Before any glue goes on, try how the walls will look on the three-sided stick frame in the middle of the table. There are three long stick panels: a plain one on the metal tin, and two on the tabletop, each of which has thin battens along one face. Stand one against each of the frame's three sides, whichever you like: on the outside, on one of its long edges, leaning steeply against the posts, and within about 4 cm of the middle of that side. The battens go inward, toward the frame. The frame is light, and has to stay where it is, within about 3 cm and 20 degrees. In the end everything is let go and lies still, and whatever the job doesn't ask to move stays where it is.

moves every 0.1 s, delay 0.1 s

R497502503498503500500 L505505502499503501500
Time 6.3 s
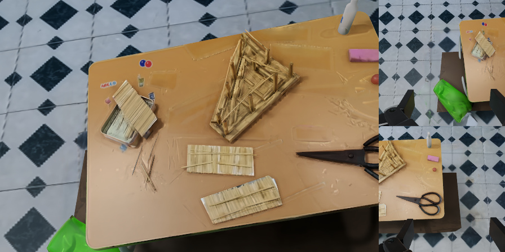C560 R582577307496589545600500509087 L401576296497588548600501505088

R495505505497507500500 L510510504499507502500
R488511513493515501495 L523523508497515504500
R483515517490521501495 L531532511495521505500
R476521525485530501489 L543543515493528507500
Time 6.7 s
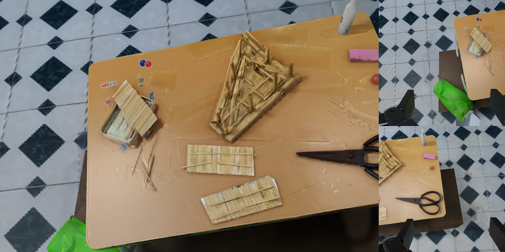C560 R579580309501592540600500496085 L406581298499589546600504493088

R473523528483534501493 L546547517493531507500
R470526531482537502487 L551552518493533508494
R470526530482537502493 L551553518493534508494
R469526529481538502488 L553553518492535509491
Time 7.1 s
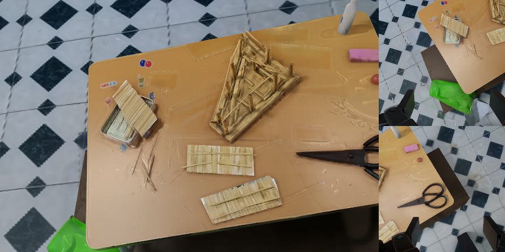C560 R569588319512598516589496455072 L423598305507593536589510455085

R470526530481538502494 L552553518492535509500
R469526530482537502488 L551552517492534509500
R469526530482537502493 L550551517493533508500
R470525529482536501488 L549550517493533508500
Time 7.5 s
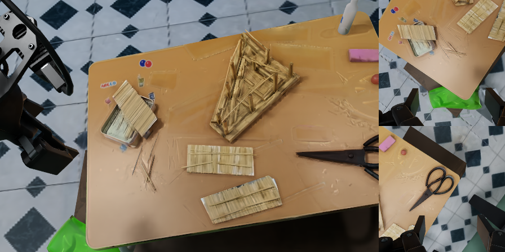C560 R557598330511598486559482421060 L442617312510597522559512420079

R471525529482536501494 L549549518493533508500
R470525529482536501488 L550550518493534509494
R469526530482537502493 L551551519493534509494
R468526531481538502488 L549552518493531508493
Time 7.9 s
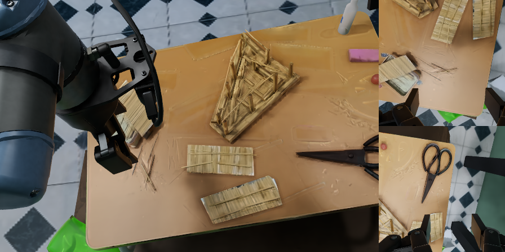C560 R546607340498592461518462409048 L460636319507599509519508402076

R469526531481538502494 L545552517494527506500
R468525532481538502488 L537550513496518504500
R469525532482537502493 L531548512498512503500
R472522528484533501489 L523542509499505502500
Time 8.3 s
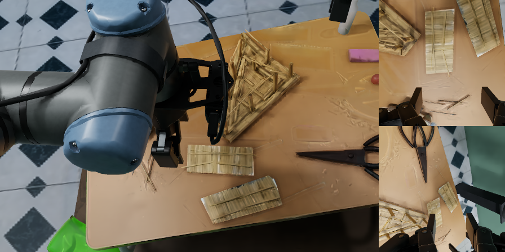C560 R533616351474581447477442422035 L475655326501600501488501401071

R476520524486528501495 L519538508
R483514517490519501494 L512526504
R489510513493513501500 L509518503
R496504506497506500500 L504508502
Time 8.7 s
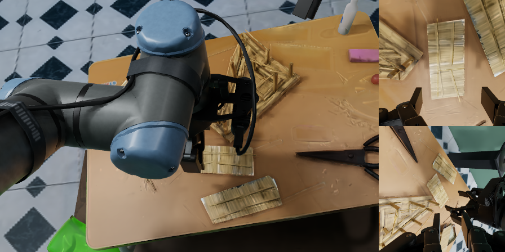C560 R525623358456572446455430444027 L481667328500600500485500401071

R499502503 L502504501
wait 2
L500503501
L500507501500499500500
L499515501500498499492
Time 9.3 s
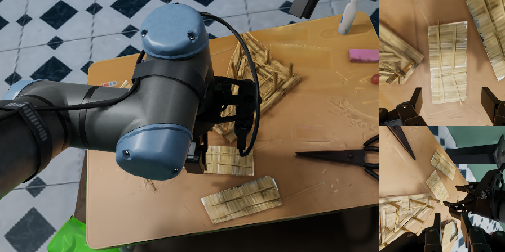C560 R524623359454571446453429447026 L482669329500600500485500401071

L498522500500497499492
L498523500500498499491
L499521500
L500515500
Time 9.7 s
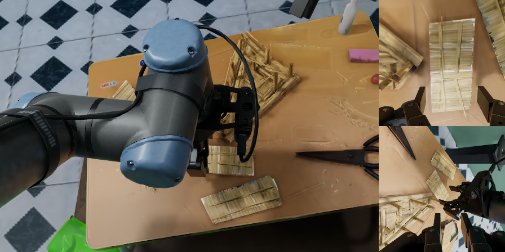C560 R524623359454571446453429447026 L481676329501600501488501401063

L500511499
L500505499
L500502499
hold
